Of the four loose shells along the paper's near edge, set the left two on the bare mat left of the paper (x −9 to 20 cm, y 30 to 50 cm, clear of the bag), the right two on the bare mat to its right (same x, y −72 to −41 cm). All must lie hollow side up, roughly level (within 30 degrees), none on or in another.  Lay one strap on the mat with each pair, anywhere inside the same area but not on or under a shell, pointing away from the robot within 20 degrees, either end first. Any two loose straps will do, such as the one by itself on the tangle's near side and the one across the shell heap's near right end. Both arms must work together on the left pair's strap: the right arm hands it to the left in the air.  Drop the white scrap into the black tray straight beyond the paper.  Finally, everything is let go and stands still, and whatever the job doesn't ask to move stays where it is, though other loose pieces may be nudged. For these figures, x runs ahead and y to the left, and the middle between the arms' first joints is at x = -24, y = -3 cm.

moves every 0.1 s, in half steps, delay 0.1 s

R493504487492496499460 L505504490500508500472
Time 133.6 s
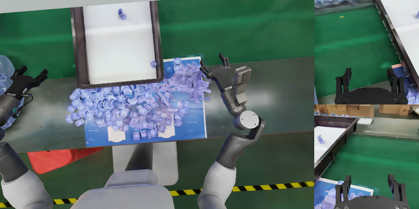C590 R551660297467528590594501535072e551651162 L383660286512558580599499485072e392647158

R488506475486492497460 L509506481500516500472
R474510448472482492460 L513518459500532498483
R461518427459474491474 L522524441500546498500
R456516415453468489486 L517534427498552500500
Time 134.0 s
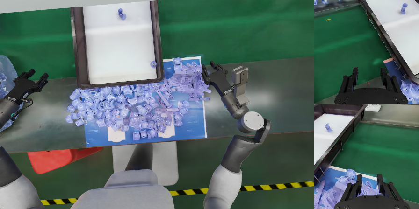C590 R546663287458547577589506545021e559648161 L388661279532556576593498462045e385643153

R452518410451466489495 L521536423498556500500
R452520410451468489500 L521536423498556500500
R450520410449468488500 L523534423498556498500
R448520412449466488500 L525534424498558498500e439442506
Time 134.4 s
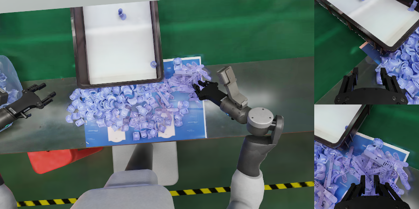C590 R536668268448574542578521559017e578637165 L395667263562555556568498427045e374633149

R448518414451466489500 L525534426500558498500e437438518
R444522410465468480500 L525538422498558500500
R442536386466466466500e615308598 L527536424498558498500
R430546359473462454500e580332612 L531532422500558498500e426400555
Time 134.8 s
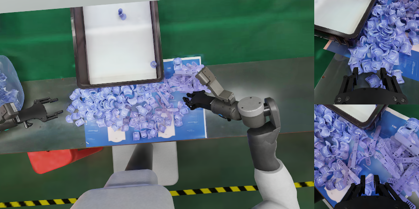C590 R525669256448584516567528569017e595620177 L402673247582552525530498405045e363621155

R429552343482462443500e543364629 L528540408498560502500e435396568
R431554333484460437500e500404666 L529542402498560502500
R432554327483456431500e452444703 L529538406498560500500
R438556321487454423500e404466734 L530534410500560500500
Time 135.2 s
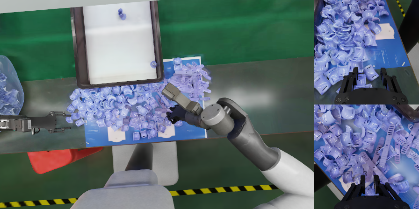C590 R508674240461592504560522577017e598608196 L409680229585551490489498401045e354606167

R443558318494448413500e345474766 L533536402502566498500e496460592
R473554334500450416500e336464747 L531536396502570498500e502468592
R510550356508452416500e332440725 L531536394502572498500e510480589
R549540401511460429500e366426669 L522528417502558500500e511490569
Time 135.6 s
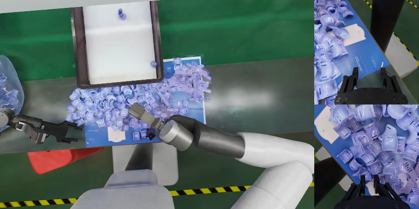C590 R491678223474597496553518583017e588609217 L415686214578550463458499409045e353602179

R563524454511474451500e415428600 L515514451500536500500
R528506498505490484500 L507504482500514500500
R504500504 L502500496
hold
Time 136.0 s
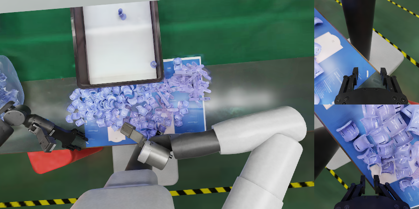C590 R498682214501600498543501590017e573600236 L417689205568550447439500421045e354601186

hold
hold
L502504500500502500471
L504510502500502500471
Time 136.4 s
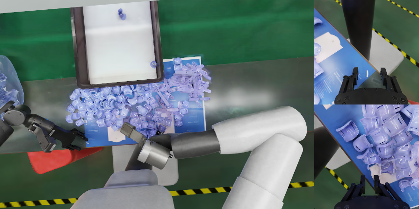C590 R498682214501600499543501590017e573599236 L418689205568550447439500421034e354601187

L504510502500502500483
L504510498
L504512496e504492522
L502512496e504488524
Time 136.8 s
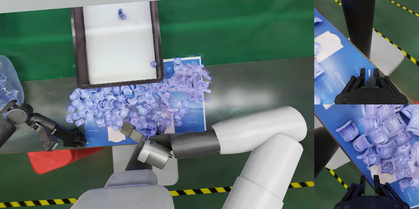C590 R498682214501600499543501590017e573599236 L419691205568550446438500421017e355602189

L498508500
L502508498
L504508498
L502508496
